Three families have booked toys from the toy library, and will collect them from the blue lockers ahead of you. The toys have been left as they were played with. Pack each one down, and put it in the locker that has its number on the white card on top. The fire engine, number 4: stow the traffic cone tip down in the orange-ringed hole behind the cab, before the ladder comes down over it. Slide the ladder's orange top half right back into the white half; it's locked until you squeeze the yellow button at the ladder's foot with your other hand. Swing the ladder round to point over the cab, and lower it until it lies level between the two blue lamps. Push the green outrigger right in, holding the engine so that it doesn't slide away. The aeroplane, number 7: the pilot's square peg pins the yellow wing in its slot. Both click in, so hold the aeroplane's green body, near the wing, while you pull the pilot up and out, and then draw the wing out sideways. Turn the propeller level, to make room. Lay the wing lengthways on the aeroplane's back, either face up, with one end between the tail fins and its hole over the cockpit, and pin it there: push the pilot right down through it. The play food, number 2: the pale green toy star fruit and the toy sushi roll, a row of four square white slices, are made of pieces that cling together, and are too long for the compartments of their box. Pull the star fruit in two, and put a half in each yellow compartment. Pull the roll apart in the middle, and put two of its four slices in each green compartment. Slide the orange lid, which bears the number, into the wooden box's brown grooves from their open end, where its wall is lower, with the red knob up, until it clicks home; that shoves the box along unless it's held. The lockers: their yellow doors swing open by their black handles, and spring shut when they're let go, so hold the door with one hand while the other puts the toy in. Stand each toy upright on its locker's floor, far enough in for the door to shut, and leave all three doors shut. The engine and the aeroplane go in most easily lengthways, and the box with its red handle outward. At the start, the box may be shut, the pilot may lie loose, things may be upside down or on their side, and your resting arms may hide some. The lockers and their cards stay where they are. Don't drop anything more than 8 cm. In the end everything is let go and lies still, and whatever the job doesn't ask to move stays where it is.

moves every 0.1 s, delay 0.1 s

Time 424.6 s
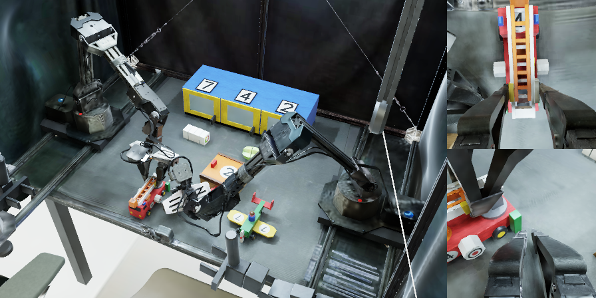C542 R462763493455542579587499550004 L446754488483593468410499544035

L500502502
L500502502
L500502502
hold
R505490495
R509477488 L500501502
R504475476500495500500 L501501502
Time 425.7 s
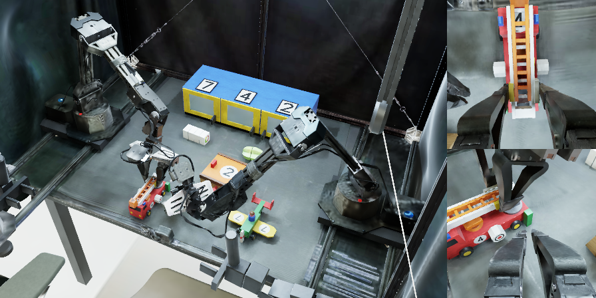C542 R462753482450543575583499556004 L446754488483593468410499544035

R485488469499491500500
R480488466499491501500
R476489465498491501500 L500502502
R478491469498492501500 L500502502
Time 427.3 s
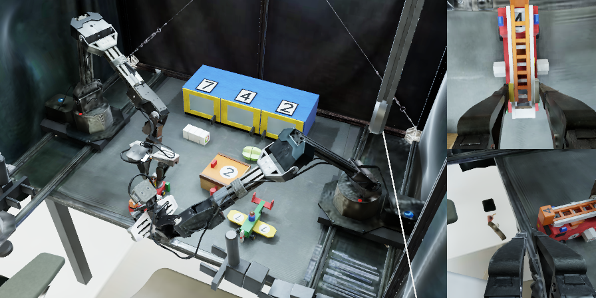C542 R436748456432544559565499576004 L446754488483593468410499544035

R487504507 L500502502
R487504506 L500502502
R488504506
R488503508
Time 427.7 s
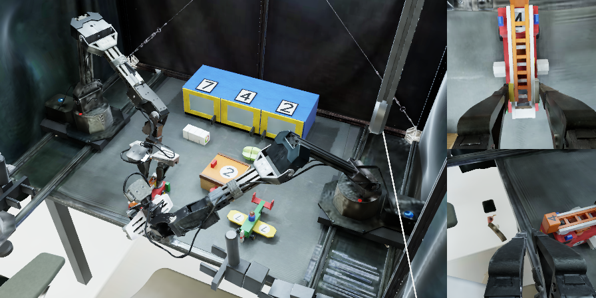C542 R433748457432545559565499576004 L446754488483593468410499544035

R490503506 L500501502
R493503506 L499502502
R494503505 L500501502
R495503504 L500502501
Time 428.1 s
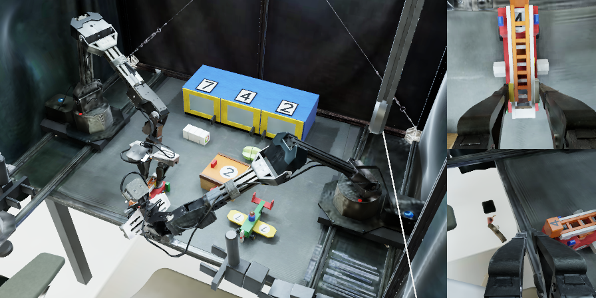C542 R431749458432545559565499576004 L446754488483593468410499544035

R495502504 L500502502
R496502503 L500502502
R496501504 L499502502
R498501502 L499502502
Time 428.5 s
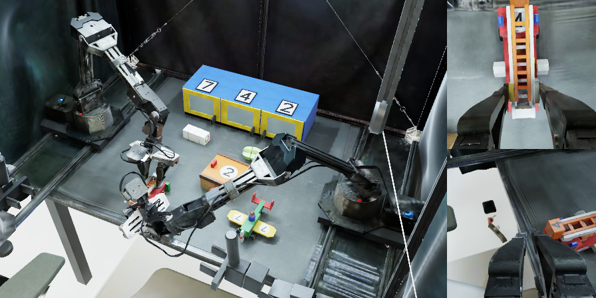C542 R430749459432545559565499576004 L446754488483593468410499544035

L500501501
L500502502
L499502502
L500501501
L501501502
L499502502
L499502502
L500501501
R502500505
R505501509499500501500 L499502502
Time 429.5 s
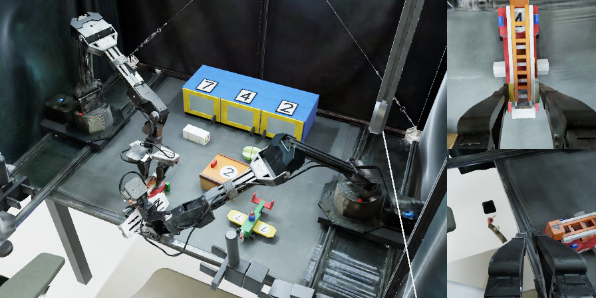C542 R430749459432545559565499576004 L446754488483593468410499544035

R505501510 L499502502
R505496512 L500502502
R505492511 L499502502
R505492511 L499502502
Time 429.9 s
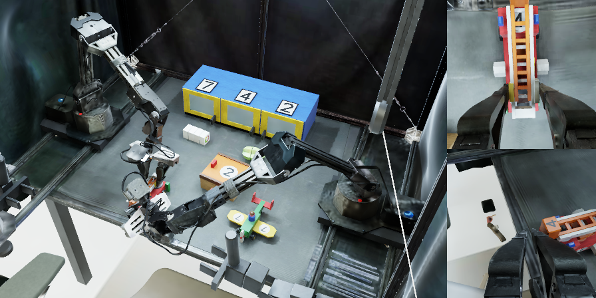C542 R431752462432545558565499576004 L446754488483593468410499544035

R504493508 L499502502
R504492508
R505493510 L499502502
R505493513 L500501501
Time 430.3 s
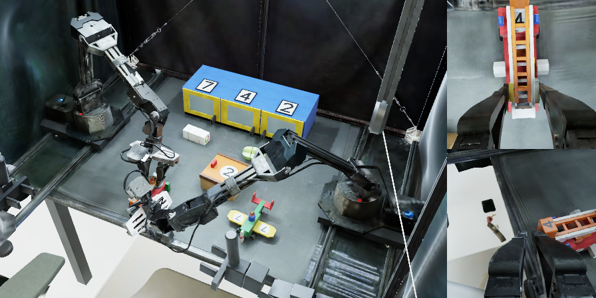C542 R432752463432545557564499577004 L446754488483593468410499544035

R504493512
R503493509 L499502502
R503493507
R503492508
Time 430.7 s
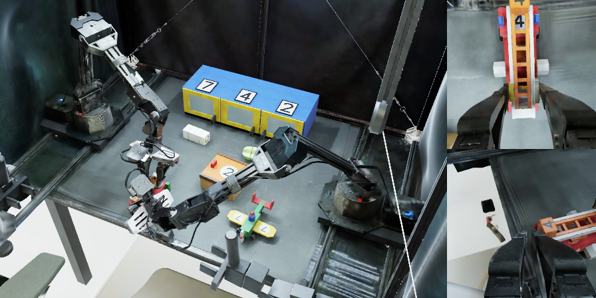C542 R433751464431545557564500577004 L446754489483593468410499544035

R502494507
R501496505
R501499505
R500499505 L498501500
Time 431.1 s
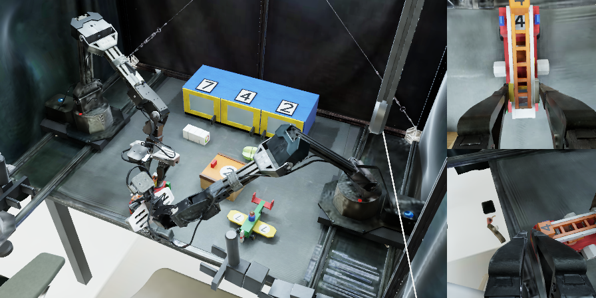C542 R433750464431545557564500577004 L446754489483593468410499544035

R500500504 L498502500
R500500504 L498501499
R500501504 L498501499
R500501502 L498500499
R500501503 L498501499
R500500503 L498502500
R500501503 L498501499
L498500499
L498501499
L498501499
L497501499
L498501499
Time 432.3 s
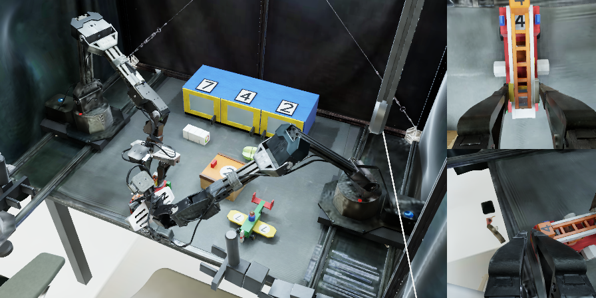C542 R433750465432545558565500576004 L447754489483593469410499544035

L497501499
L497501498
L497501498
L497501498
L497501498
L497500498499501500518
L497501498499501500518
L497501498500501500514
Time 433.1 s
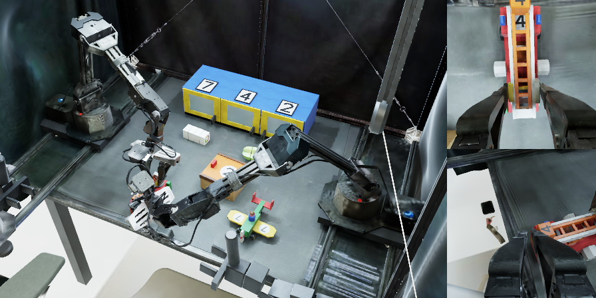C542 R433750467432545558565500576004 L447755489483594469410499544043

R500501490 L496499498
R500500481500496500500 L497499498
R500500480500496500500 L497498498
R500500484500497500500 L497499498
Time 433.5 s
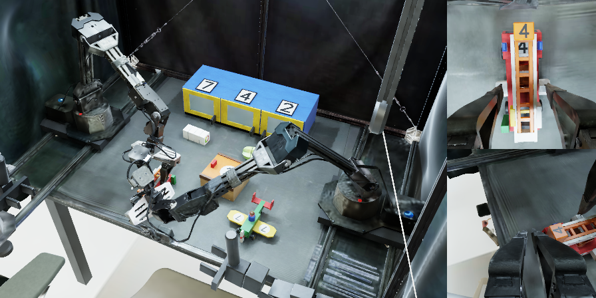C542 R433750469433544560566500575004 L447755489483594469410499544051

R498501488 L501486503499499500500
R496500490 L504474508
R500499488 L512474510495493498500
R504499485 L520479510493487497500
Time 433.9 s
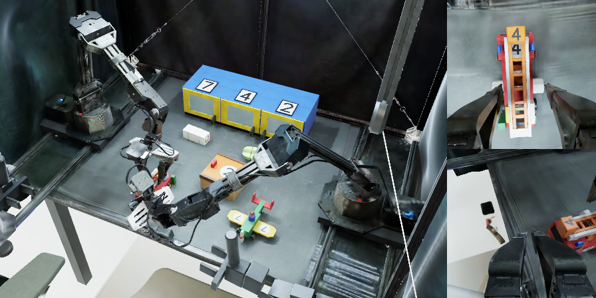C542 R433749465432544558565500576004 L446752490482593468410498544051

R512498482 L525486511490482496500
R518495481 L524491511490480497500
R522491482 L525492510489479496500
R523488485499502500500 L524493509489480496500
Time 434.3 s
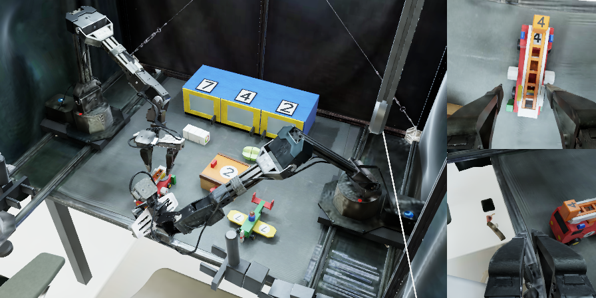C542 R438749458432545558565499576004 L453747493495589455403506523051

R527491496497508499537 L524493510489480496488
R531495506495514499537 L525492510489480496488
R534499515493518498523 L525493511489480496493
R535500518493520497505 L525492511489480496500
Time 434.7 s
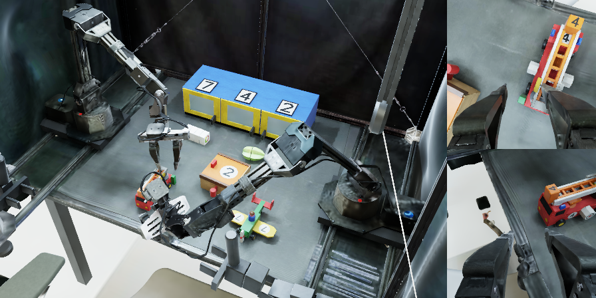C542 R446748457439548563572502569038 L459746495508583445401511502040

R536501519492521496500 L525493511489480496500
R537503519492522496500 L525493512489479496500
R537502519492522496500 L525493511489479496500
R536502520492522496500 L524493512489479496500
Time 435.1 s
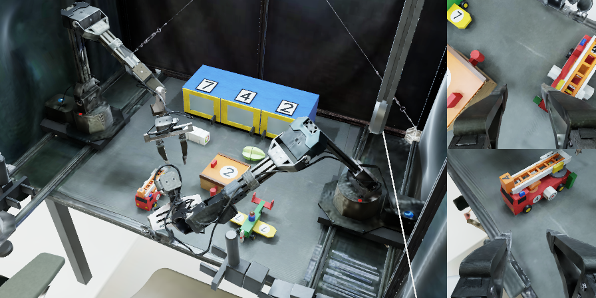C542 R459749462457557570587505549040 L467744497525575438403514478040

R536503522492522496500 L524494512489479497500
R536503524492523496500 L524494513489479497500
R537503523492522496500 L523494512490480497500
R538503522492522496500 L521494512490481498500
